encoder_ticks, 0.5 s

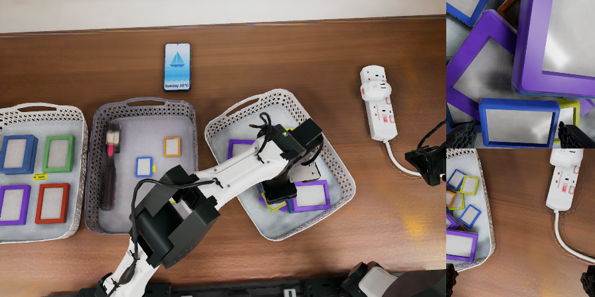R joints -48 77 80 -79 -33 -55, 241 -373 262, 53 23 -82, 25 -96 -11, 88. L joints -54 126 96 -59 6 24, 240 -99 50, -6 -9 -99, -97 -21 8, 57. Camera 16 28 905, 36 -1 -93, -4 -100 -1
1503,2927,2958,1145,1672,1417,88,1434,3476,3140,1379,2112,2323,57

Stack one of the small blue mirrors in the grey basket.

1503,2927,2958,1145,1672,1417,88,1534,3259,3112,1245,2087,2462,16
